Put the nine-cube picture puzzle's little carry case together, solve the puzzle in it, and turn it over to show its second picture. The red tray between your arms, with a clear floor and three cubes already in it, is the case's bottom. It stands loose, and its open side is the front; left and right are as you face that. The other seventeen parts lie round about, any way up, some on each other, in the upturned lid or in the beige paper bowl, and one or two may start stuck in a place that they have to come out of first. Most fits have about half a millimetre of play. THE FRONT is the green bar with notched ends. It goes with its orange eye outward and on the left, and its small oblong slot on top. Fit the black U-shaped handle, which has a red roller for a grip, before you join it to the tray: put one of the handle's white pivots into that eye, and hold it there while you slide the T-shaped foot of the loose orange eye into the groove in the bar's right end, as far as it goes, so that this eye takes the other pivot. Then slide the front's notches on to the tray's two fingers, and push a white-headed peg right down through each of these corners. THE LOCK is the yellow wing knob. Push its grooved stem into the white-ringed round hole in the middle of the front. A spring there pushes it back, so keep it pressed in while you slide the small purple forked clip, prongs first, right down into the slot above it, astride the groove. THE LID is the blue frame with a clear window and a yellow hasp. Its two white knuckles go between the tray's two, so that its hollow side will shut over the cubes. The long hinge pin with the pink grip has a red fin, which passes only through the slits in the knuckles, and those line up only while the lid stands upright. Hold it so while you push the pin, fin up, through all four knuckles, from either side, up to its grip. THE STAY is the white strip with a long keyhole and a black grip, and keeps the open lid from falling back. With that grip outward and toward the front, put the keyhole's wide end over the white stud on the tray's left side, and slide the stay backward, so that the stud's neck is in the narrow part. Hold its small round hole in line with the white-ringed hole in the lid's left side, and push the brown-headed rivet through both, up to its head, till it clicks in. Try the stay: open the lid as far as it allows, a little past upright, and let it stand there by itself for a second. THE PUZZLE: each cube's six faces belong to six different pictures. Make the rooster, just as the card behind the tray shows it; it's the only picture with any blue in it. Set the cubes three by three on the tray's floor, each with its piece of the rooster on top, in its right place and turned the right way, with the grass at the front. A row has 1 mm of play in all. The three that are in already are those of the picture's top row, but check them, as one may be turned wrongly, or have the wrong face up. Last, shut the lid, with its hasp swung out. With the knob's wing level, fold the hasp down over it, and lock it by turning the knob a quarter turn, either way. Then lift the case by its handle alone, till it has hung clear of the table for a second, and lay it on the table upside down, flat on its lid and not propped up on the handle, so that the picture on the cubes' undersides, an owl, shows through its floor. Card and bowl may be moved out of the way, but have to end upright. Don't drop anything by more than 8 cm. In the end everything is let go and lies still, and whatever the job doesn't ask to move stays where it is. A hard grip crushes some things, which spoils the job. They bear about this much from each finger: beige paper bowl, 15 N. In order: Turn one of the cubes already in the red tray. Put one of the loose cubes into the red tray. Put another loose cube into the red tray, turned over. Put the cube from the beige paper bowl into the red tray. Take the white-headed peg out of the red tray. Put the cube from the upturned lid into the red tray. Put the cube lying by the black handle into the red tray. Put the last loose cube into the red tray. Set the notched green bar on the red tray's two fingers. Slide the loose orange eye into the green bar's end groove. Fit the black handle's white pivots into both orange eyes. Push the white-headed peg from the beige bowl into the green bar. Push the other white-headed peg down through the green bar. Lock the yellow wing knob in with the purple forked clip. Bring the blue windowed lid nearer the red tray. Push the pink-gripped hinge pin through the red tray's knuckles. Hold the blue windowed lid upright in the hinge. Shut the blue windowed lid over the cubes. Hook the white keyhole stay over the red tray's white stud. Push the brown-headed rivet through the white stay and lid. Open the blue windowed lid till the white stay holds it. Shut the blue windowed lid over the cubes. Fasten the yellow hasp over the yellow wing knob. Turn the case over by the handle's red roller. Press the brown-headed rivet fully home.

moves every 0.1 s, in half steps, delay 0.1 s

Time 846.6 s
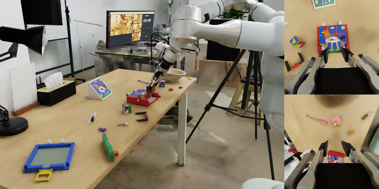C520 R530589615471596505587528459046e640489613 L509603556457588522544499590038e536515454

hold
L498504496
L500508491498502501490
L501524493
L503534497e496544495
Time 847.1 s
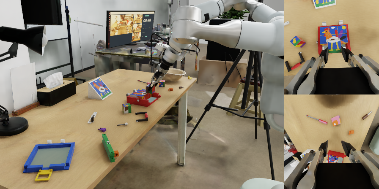C520 R530589615471596505587528459046e640489613 L509604556457587522545499590038e536516453

L504528498e496544495
L504522500
L499518503
L500520500
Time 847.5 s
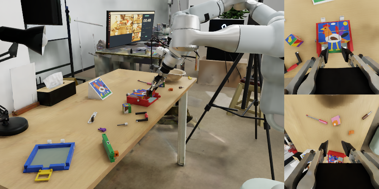C520 R530589615471596505587528459046e640489613 L509609555457588522545500589038e536522453

L502518499
L501512502e499520498
L501514502e499522498
L503516501
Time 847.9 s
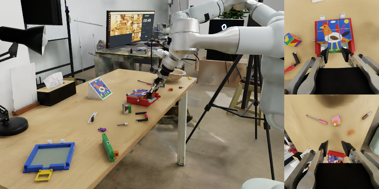C520 R530589615471596505587528459046e640489613 L509612556457588522545500589038e536525453

L499514498
L500508500
L500506500
hold
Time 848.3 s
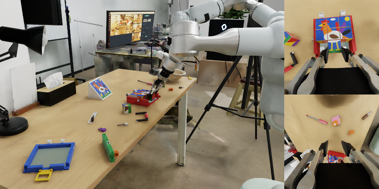C520 R530589615471596505587528459046e640489613 L509614555457588522545500589038e536526453

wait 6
L496500502
L493500503
L495502503
L498506501
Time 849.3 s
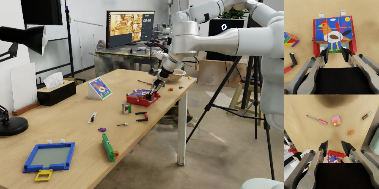C520 R530589615471596505587528459046e640489613 L508614556457588522545499589038e536526454

L499504498500500500514
L499502498500500500510
L500500500500500500507
hold
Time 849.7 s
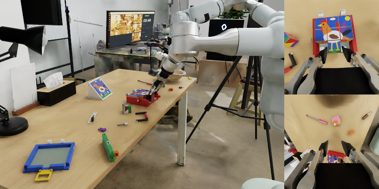C520 R530589615471596505587528459046e640489613 L508615556457588522545499589047e536526454

hold
hold
L501472493500502500517
L505442487500504500517
L482446471500518500512
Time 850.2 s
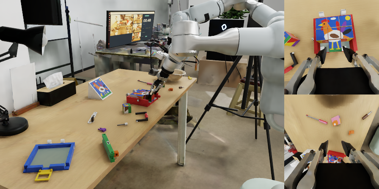C520 R530589615471596505587528459046e640489613 L508610554458588522546500589060e536525450

L465472457499530498500e496490420
L467492458497518499500e499498441
L473494464498520496500
L468492460498532496500
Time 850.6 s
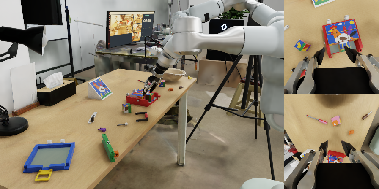C520 R530589615471596505587528459046e640489613 L504607549465589529563499578063e535522438

L460494457500516500500
L469496461500518500500
L468494455499530498500e511460451
L465494457499516498500e510450469
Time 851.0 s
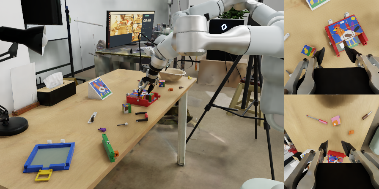C520 R530589615471596505587528459046e640489613 L496607540472589536576498565063e537519429

L460492457499518503500
L460494452501530502500
L460496452498516501500e514440487
L461494458499514503500e511456491
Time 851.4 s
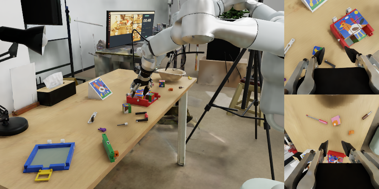C520 R530589615471596505587528459046e640489613 L490606533476589540584498554063e539510423

L468494464501524502500
L459496455501518502500
L475496474501508502500
L484494483501508502500e507464510
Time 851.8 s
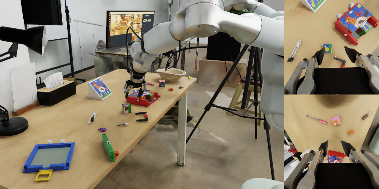C520 R530589615471596505587528459046e640489613 L484605526481588543591499542063e541504421

L484494483501510502500e508456516
L476494476499508503500
L482498480500508500500
L485496487500508500500e504476514
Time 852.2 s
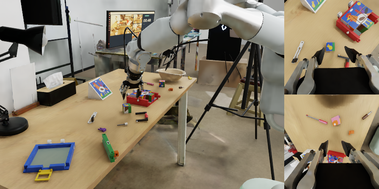C520 R530589615471596505587528459046e640489613 L482605524485588545594499535063e542499422

L483496486501506502500e506470517
L485496487499506503500
L486498484500504500500
L492496493501504502500
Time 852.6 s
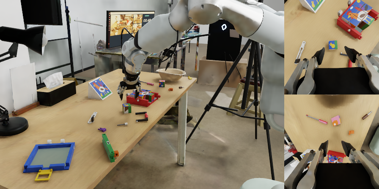C520 R530589615471596505587528459046e640489613 L479604521487588546595499530063e542496424

L493496494e502484510
Le503484512
hold
hold
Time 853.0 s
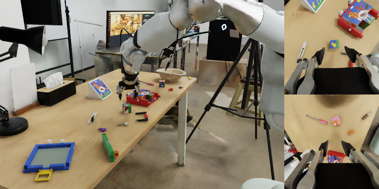C520 R530589615471596505587528459046e640489613 L478604521486588546595500530063e542495426

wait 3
L498526514
L496554526
L499548518
L496530511
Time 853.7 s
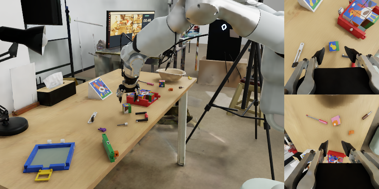C520 R530589615471596505587528459046e640489613 L479611524487588546596499529063e541498429

L489522514
L494518511500500500464
L496508502500500500464e500498513
L496498502500500500474e502494508
